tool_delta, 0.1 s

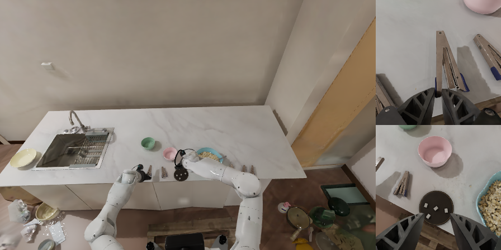R -50 1050 649, -23 86 46, 89 0 46, 31. L -324 1204 649, 19 83 52, 97 -7 -24, 7. Camera 1250, -1 72 69, 100 2 0

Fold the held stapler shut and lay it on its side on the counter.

R500500500500500500501 L490497512502497502493
